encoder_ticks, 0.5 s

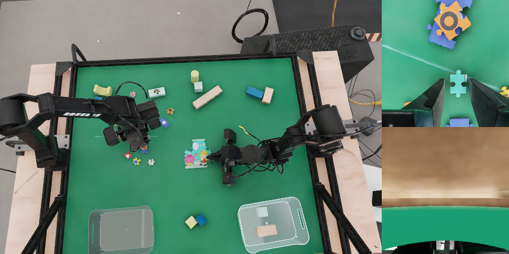R joints 11 116 21 68 15 8, -25 -74 10, 10 90 -43, -99 12 0, 0. L joints 16 102 56 -44 -1 85, 78 183 12, 1 0 -100, -34 94 -1, 22. Camera -204 -12 971, 29 0 -96, -5 -100 -1
2176,3369,2288,2825,2221,2139,0,2225,3204,2682,1546,2039,3016,22

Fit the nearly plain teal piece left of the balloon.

2177,3373,2287,2815,2222,2138,0,2225,3207,2685,1542,2039,3013,8
